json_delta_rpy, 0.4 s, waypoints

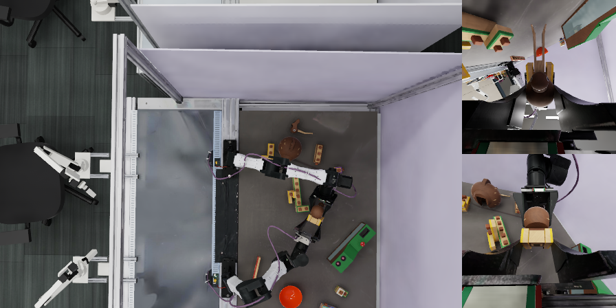R 405 12 164, 40 92 -4, 86 -36 36, 63. L 425 66 167, -9 -81 -57, 87 -35 36, 54. Camera 56 289 2009, -3 2 -100, 100 1 -3

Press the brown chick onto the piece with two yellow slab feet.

{"right": {"position": {"x": -15.3, "y": 18.9, "z": 16.4}, "rotation": {"roll": 1.6, "pitch": -2.9, "yaw": 4.4}, "grip": 0.24}, "left": {"position": {"x": -22.0, "y": -24.5, "z": -9.0}, "rotation": {"roll": -1.1, "pitch": 4.1, "yaw": -3.6}, "grip": 0.14}}
